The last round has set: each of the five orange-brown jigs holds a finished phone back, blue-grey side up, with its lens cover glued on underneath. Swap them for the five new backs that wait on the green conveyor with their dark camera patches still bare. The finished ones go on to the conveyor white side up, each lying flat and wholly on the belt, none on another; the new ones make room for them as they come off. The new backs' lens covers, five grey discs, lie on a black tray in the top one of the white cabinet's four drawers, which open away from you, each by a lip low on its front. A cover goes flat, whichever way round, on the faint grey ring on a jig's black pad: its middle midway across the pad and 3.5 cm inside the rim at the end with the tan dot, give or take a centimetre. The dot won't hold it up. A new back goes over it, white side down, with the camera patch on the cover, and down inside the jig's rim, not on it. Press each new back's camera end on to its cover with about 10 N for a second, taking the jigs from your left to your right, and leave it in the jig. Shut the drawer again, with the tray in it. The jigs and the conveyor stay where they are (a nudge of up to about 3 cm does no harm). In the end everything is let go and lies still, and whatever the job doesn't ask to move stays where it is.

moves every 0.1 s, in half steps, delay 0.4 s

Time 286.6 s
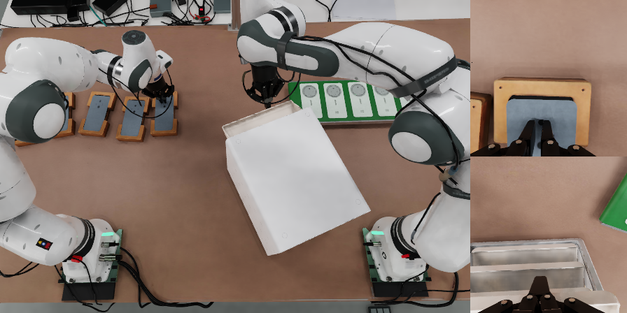C570 R521709367516591461592501539000e590617312 L417753404500600501600500507010e386613317

R530490435493502501500 L503508499
R526490443495502502500 L503508499
R522490450495502504500 L503508499
R515490458497502505500 L503510499
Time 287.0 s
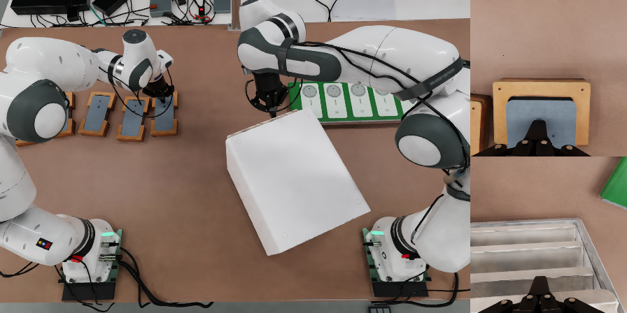C570 R525709358521587456592498540000e591614310 L417754405499600500600501506001e386614318

R510492464497502505500 L504512500
R508494468497502505500 L504514502
R506496472496502507500 L504518502
R506496472496502507500 L504520502
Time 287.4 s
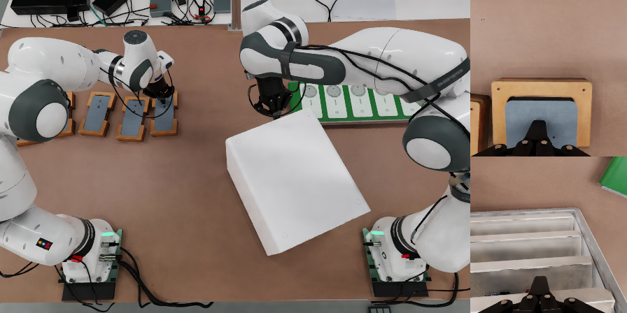C570 R527708355523587455591497540000e593612308 L417755404499600499600501506001e386614318

R506496472497502505500 L504524502
R510500476 L504524502
R510506481 L504524502
R508510489 L504524502
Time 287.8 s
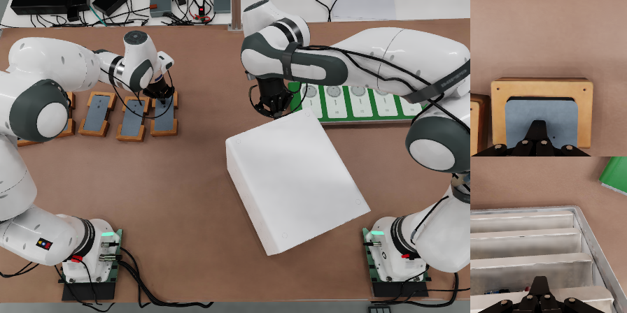C570 R527707354522587455592497540000e593611307 L417755404499600499600501505001e386614318

R505510496 L504524502
R504508497 L504524502
R504506497 L504524502
R504506497 L504524502
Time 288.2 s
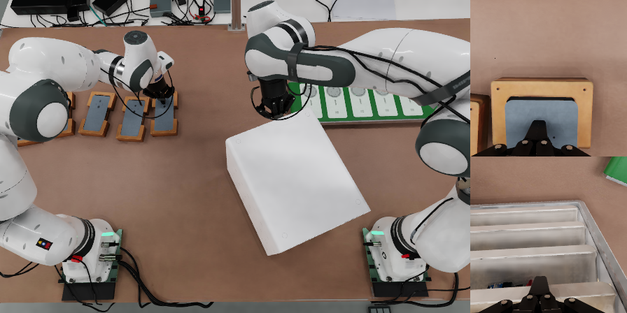C570 R528706351520587455592499539000e595608305 L417755404499600499600501505001e386614318

R504506497 L504524502
R504506497 L504526502
R504506497 L504528502
R504506497 L504528502
R504506497 L504528502
R504506497 L504528502
R504506497 L504528502
R504506497 L504528502
R504506497 L504528502
R504506497 L504528502
R504506497 L504528502
R504506497 L504528502
R504506497 L504528502
R504506497 L504528502
R504506497 L504528502
R504506497 L504528502
R504506497 L504528502
R504506497 L504528502
R504506497 L504528502
R501504503 L504522502
R498502508 L504514502
R492494523498498499514 L504494502
R485488537 L504474502
R479472552502498501514 L504448502501500498514
R472460566505498503500 L503424499501500498513
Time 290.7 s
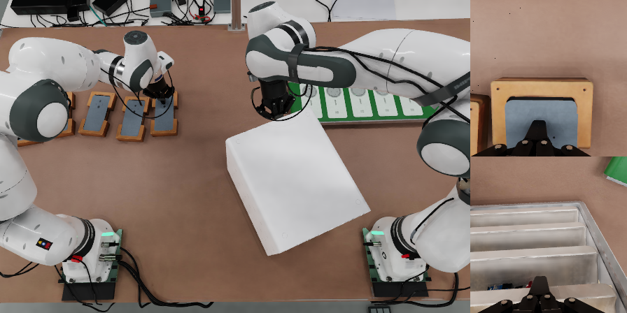C570 R528706351519587455592500539000e596608304 L417755404499600499600501505001e386614318

R470448570511498506519 L501404494501500498531
R471440568515498506519 L498396490501498498518
R476434562520498506538 L499394486501498498540
R483428557522498505524 L497398485501498498529
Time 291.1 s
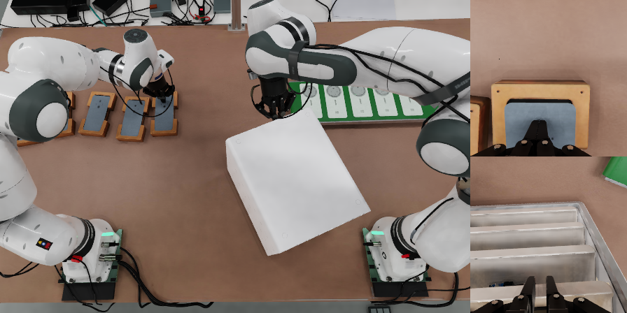C570 R527704352519588456592500539015e596608305 L417753405499600500600501505008e386614318

R490422553523498503539 L497404485501498498540
R493420551526498502526 L498410487500498500531
R495428547524498501531 L498420487500498500531
R495438543522498501520 L497430489500500500518
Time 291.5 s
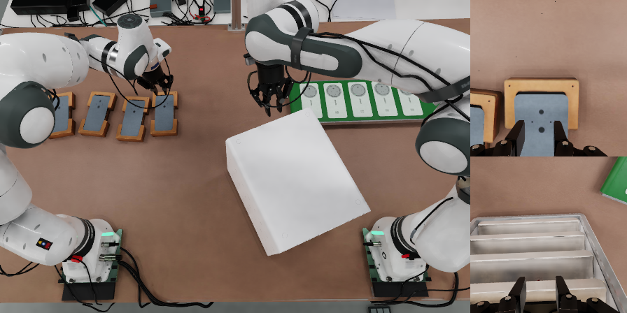C570 R523696358513591460592503538041e596608305 L418739406499600500600501505038e384609312

R494456537519500499516 L498450490500500500517
R493470535517500498506 L498464490500500500506
R495484531514500496500 L498478490
R495492531512500495500 L498486490
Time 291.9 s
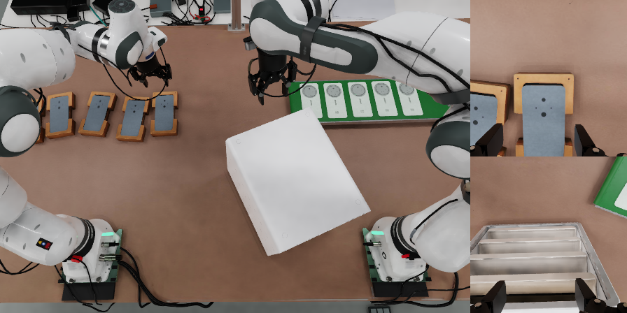C570 R522685362510594468592504539078e598606302 L418727406500600500600500505079e381605307

R496496529512502495500 L498490490
R496496529511502497500 L498490490
R496496529509502496500 L498490490
R497496528509502496500 L498492492
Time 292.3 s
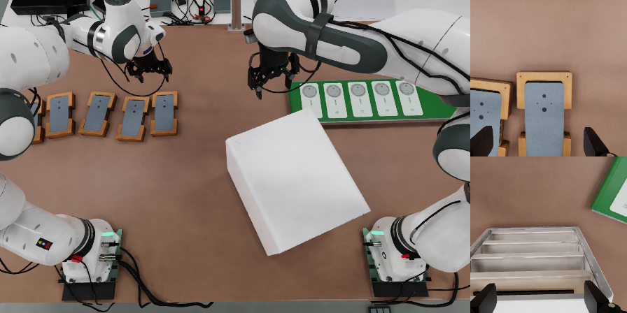C570 R521681363508596472592504540089e599604301 L418722406500600499600500505090e381603305

R497494523507502495500 L498496492
R492496519506502497500 L498500492
R493500512 L498504495
R494506508 L499504497
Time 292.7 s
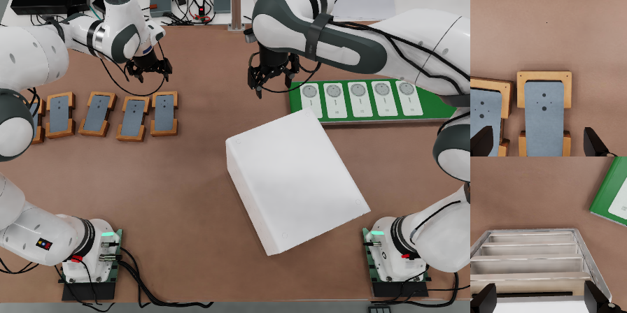C570 R522681364509596473592503540089e599604300 L418721406500600499600500505090e381603304

R497508505
R498506504
L503500504
L503500504
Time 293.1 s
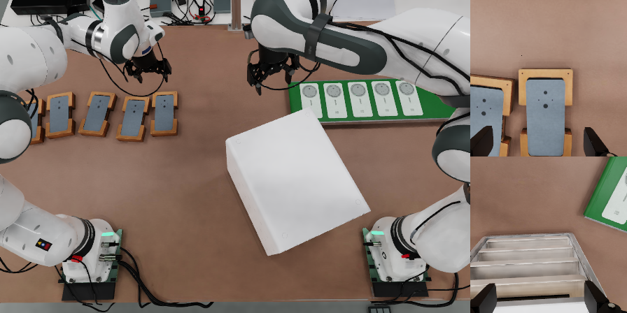C570 R521679366510597477592500539089e599605301 L417721404499600499600501505090e380603303

R502496496 L503500504
R503496495
R505496496
R505498496
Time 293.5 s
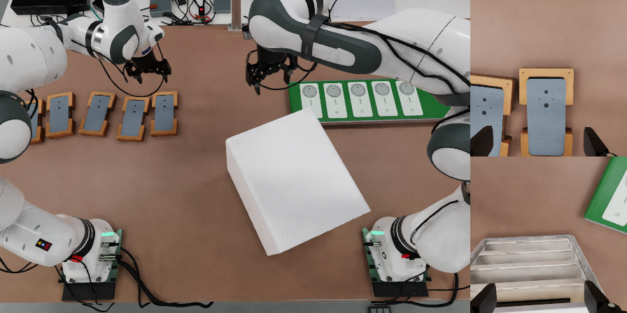C570 R520681367510597477592500539089e598605302 L417721404499600499600501505090e380602303

R505498496
R505498496
R504498497
R504498497
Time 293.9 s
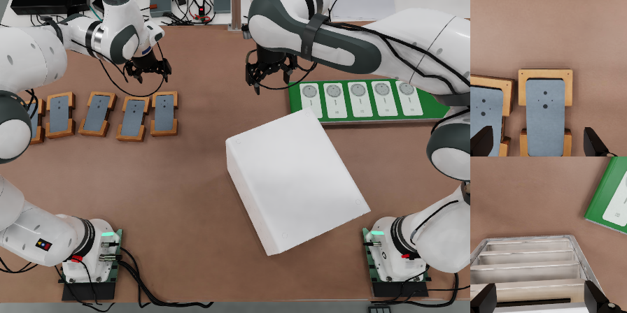C570 R520681367510597477592500539089e598606302 L417721405500600500600500505090e380602303

R504498497
R504498497
R504498497
R504498497
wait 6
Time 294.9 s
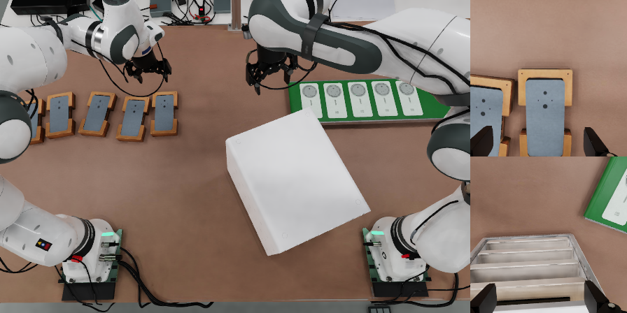C570 R521680367510597477592500539089e598605301 L417721405500600500600500505090e380602303

hold
hold
hold
hold
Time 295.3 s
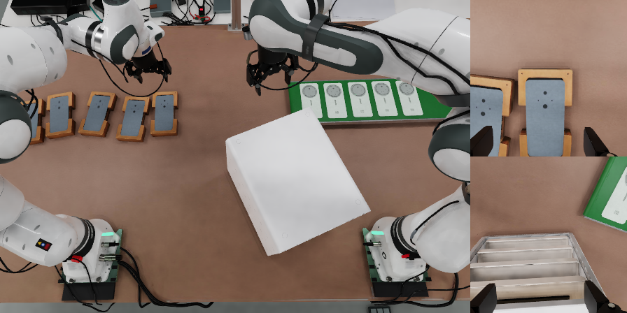C570 R521680367511597476592499539089e598605301 L417721405500600500600500505090e380602303

done
